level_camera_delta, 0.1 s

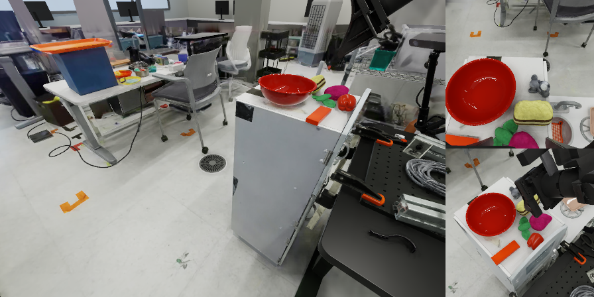R 319 99 522, -59 69 42, 60 2 80, 68. Camera 226, -1 63 78, 100 1 0

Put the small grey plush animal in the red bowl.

R483528537500496500501
